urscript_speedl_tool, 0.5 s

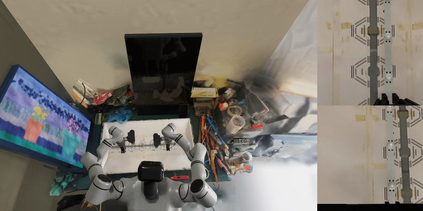R 66 1332 462, 0 100 -1, -6 1 100, 13. L -263 1332 445, 0 100 0, 5 0 -100, 14. Camera 1371, 0 84 54, 100 0 0

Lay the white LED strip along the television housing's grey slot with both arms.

speedl(in_tool([0.001, -0.001, -0.069, 0.00, 0.00, 0.00]), a=5) # right
rq_move(255) # right
speedl(in_tool([0.000, 0.001, -0.070, 0.00, 0.00, 0.00]), a=5) # left
rq_move(255) # left
